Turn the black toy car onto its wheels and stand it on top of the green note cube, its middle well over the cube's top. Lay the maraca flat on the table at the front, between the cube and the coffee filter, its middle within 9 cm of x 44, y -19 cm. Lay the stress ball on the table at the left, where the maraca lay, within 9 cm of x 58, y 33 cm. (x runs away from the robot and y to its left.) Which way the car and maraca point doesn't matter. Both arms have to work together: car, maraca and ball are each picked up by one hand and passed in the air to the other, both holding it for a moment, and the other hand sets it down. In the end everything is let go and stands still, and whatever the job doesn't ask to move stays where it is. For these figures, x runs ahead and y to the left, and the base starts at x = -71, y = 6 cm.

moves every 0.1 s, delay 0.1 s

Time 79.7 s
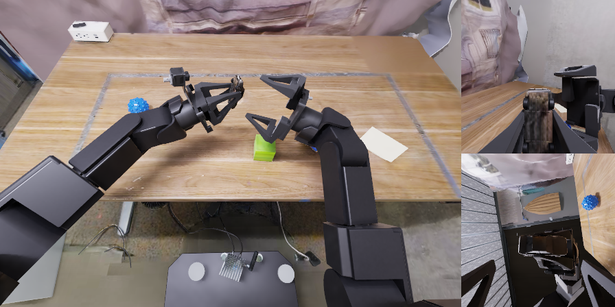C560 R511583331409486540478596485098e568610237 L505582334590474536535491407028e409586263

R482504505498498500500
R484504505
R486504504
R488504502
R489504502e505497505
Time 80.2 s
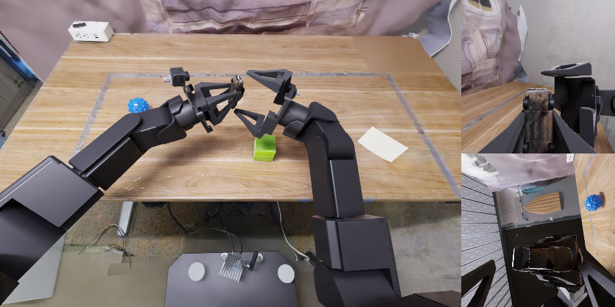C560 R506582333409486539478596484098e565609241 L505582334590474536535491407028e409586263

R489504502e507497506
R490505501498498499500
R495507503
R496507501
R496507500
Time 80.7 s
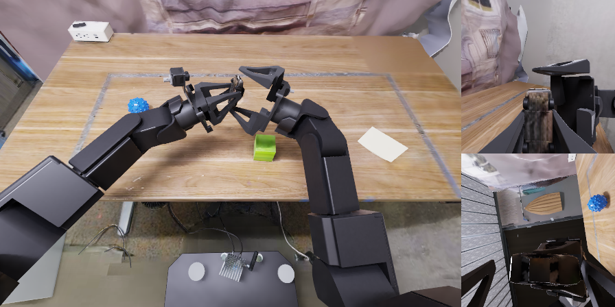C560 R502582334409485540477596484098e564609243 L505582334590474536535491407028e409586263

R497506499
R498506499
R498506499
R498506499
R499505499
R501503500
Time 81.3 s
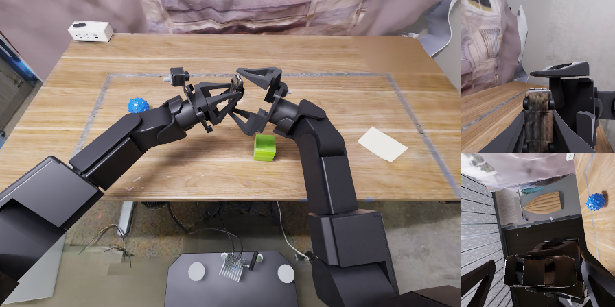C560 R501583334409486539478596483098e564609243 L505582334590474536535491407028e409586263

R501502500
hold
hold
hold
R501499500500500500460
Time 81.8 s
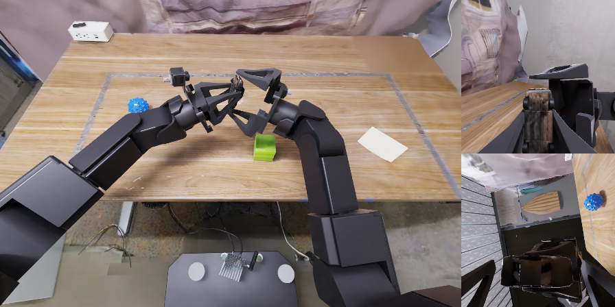C560 R501583334409487539478596483098e565609243 L505582334590474536535491407028e409586263

R500499500500500500460
R500499500500500500460
R500499500500500500460
R500499500500500500460
R500499500500500500460
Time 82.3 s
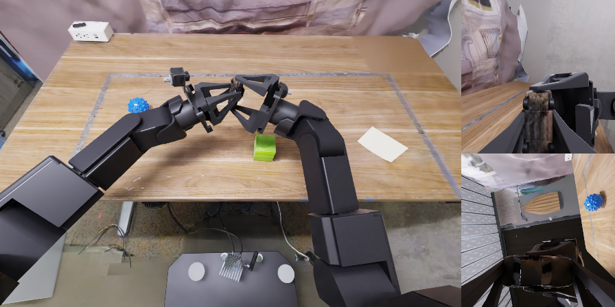C560 R501583334409487539478596483072e565609243 L505582334590475536535491407028e409586263

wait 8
L500499500500500500533
L500499500500500500533
L500499500500500500528
L500500500500500500508
hold
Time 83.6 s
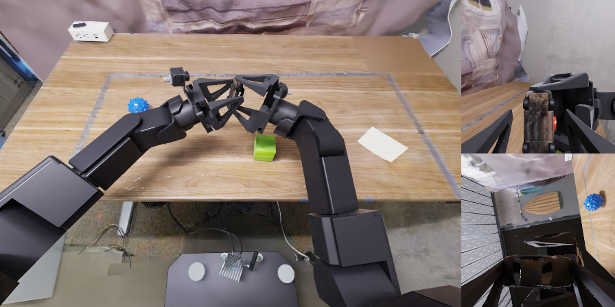C560 R501583334409487539478596483072e565609243 L505582334590474536535491407059e408585262

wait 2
L488503496
L477506492
L466511490
L465510487
Re507498502 L473506488
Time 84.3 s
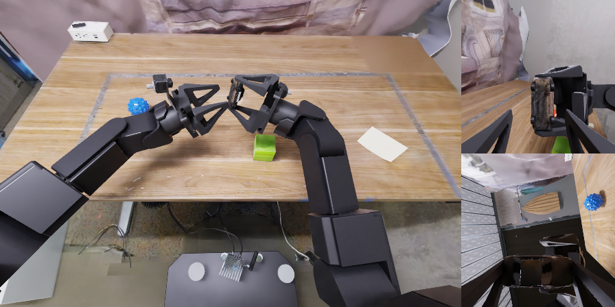C560 R501583334409487539478596483072e566609243 L493585331590475536535491407059e401583257

R503499498505497496490e517496505 L473501491499498503500
R507502495509494492490 L470499493498496506500
R509501500508496492490 L470496493497496505500
R507501499509495493490 L469495495497495506500
R506500498511494493490 L469493496496494507500
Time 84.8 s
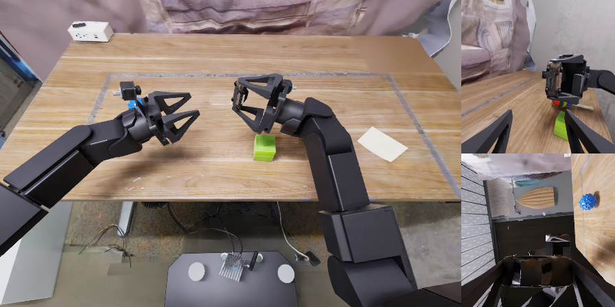C560 R504583332405490530488599495072e573607246 L478588329589486544543491410059e390576249

R507503500508496493490 L472492496497495507500
R508503500508496493490 L471491496497495508500
R507501498510495492490 L471491496496494507500e482482481
R507501499508496493490 L473493495497495507500e484484482
R508501500508496493490 L472493497496494506500
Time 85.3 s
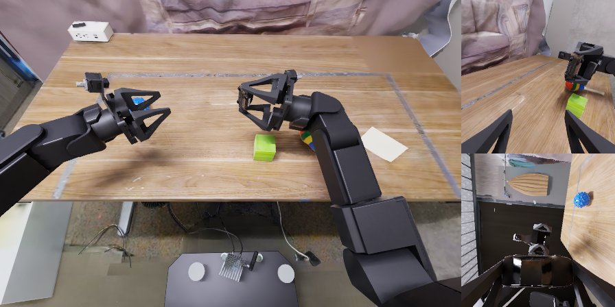C560 R507585330402498519501599513072e581604250 L460586329583506556556492418059e379566240

R507503498510494492490 L471492497496494508500
R507502500509495493490 L472492496497495508500
R508503501509496493490 L472492496496495507500
R508503499510495492490 L472494496495494508500
R507503500508496493490 L475495496497495507500
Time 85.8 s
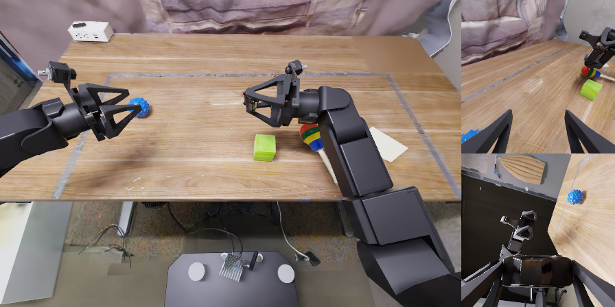C560 R511586329401508510511594531072e588600253 L443585329573523564567497426059e373555234

R509503500510495492490 L477493497497496506500
R509504498512493491490e522484511 L476495497495495506500
R511504499513493490490e526481513 L477495497497496506500
R514505499513493489490 L482495497498497505500
R511505499513493489490 L495498497
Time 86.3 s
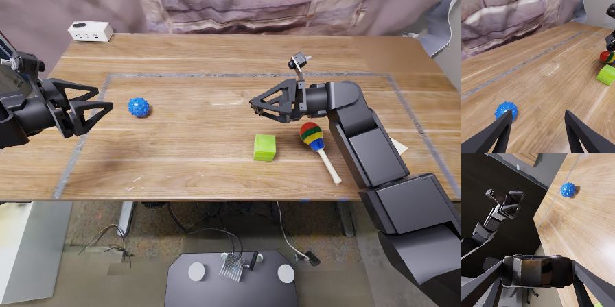C560 R516588327402522501519583553072e596594258 L431584329564534569573501431059e369546230

R509505498513493490490 L502498496
R510504498514493490490e523478512 L505498497
R512503499514493490490e526475513 L505498497
R515505498513492488490 L505498497
R511504499513493490490 L505498497
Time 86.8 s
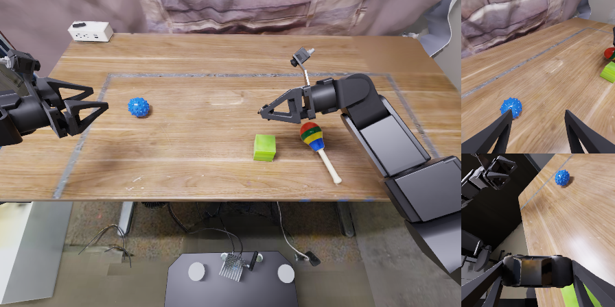C560 R521591326408540496523562575072e605586263 L431584328564535568573501431059e368544229

R508505497513493490490 L503498498
R510503498513493490490e518478509 L502498499
R512501498514492490490e520475509
R514502497515492489490
R509501497514492491490
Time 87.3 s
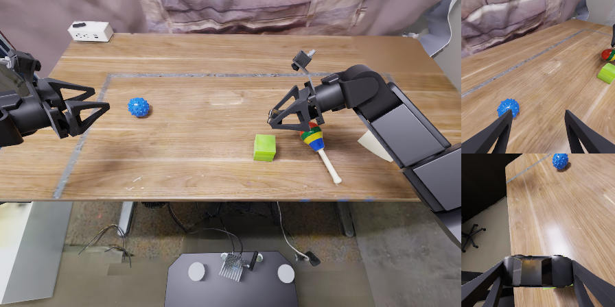C560 R527596324419559497521533592072e611578266 L432583328565534568572500431059e368544229

R506501494513491491490
R507498496513492492490e511485504
R507496497512493493490e511485503
R507498496510494493490
R503497496509494495490
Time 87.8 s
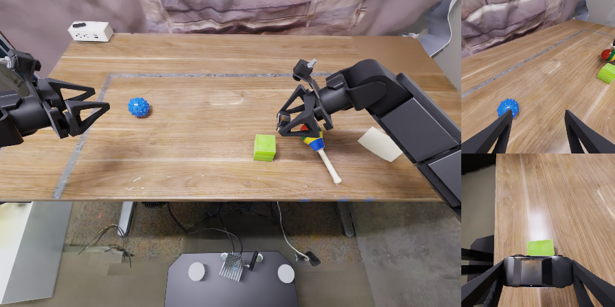C560 R531598323429570500514513598072e614574267 L432583328565534568572500431059e368544229

R502497495510494496490
R504497497510494495490
R503495497506496497490
R501493499503499500490
R500493500
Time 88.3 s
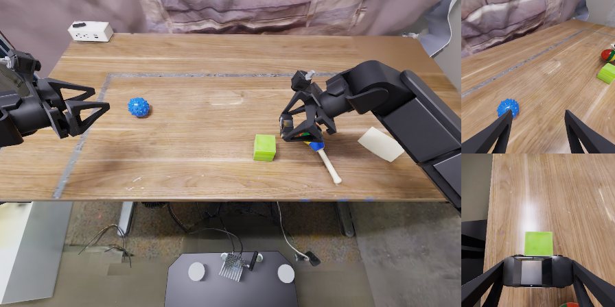C560 R533599322434575503506502600072e615574267 L432583328565534568572500431059e368544229

R500494500
R500494501
R500494501
R500495500
R500496500
R500497500
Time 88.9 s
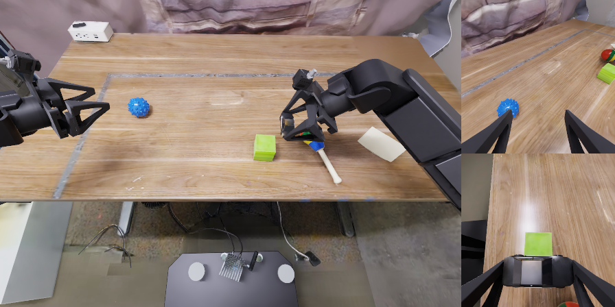C560 R533598322433575504506501600072e615574266 L432583328565534568572500431059e368544229

hold
hold
R491511501
R485521501
R483518499498501502490
R483520497497501502490
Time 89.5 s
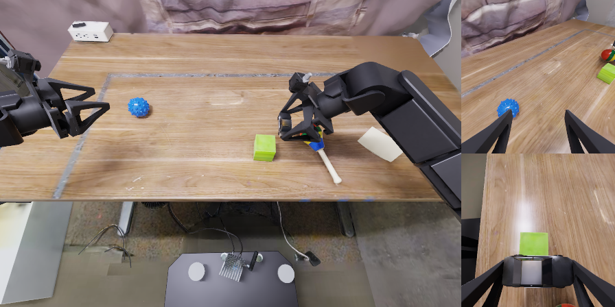C560 R530602322434575506506498600072e613576266 L432583328565534568572500431059e368544229

R488519500
R488518500
R488516498497500501490
R490514498
R492512499
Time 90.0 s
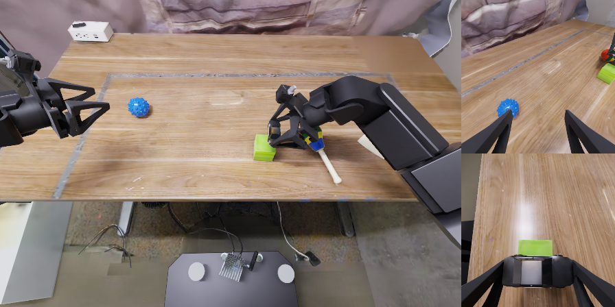C560 R527608323434575506507498600072e609580266 L432583328565534568572500431059e368544229

R492512498
R492512498
R491512497
R491511498
R492509497
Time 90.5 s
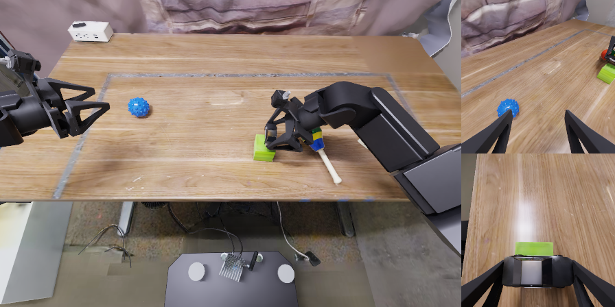C560 R525611323434575506507498600072e608582266 L432583328565534568572500431059e368544229

R494506498
R495505498
R495505498
R495504498
R495504498
R496503498
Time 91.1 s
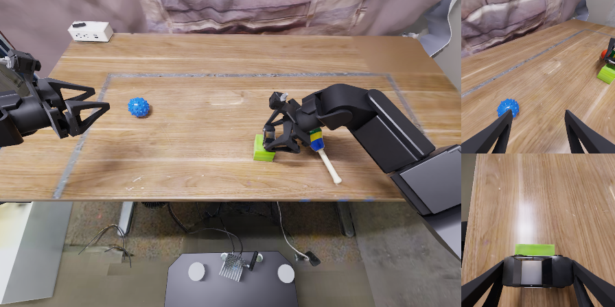C560 R524613323434575505507500600072e607583266 L432583328565534568572500431059e368544229

R498502499
hold
hold
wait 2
R499500499500501500490
R499500498
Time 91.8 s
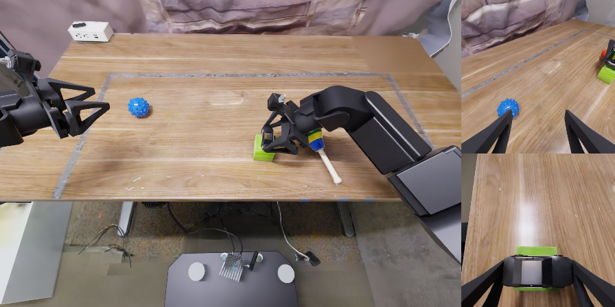C560 R524614323434575505508500600072e606583266 L432583328565534568572500431059e368544229

R499499497
R499498499
R499498500
R499499500
R499500500
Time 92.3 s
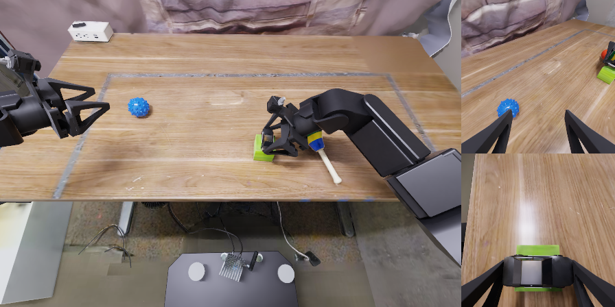C560 R524615322434575505508501600072e606584265 L432583328565534568572500431059e368544229

R499500500
R499500501
R500501501
R500502501
R501502501
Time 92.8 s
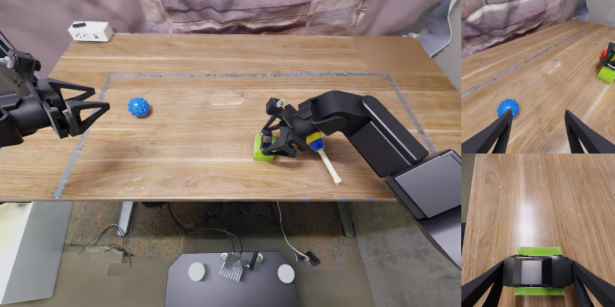C560 R523615322433574505508500600072e605584265 L432583328565534568572500431059e368544229

R501504500
R501505500
R500500500500500500490
hold
hold
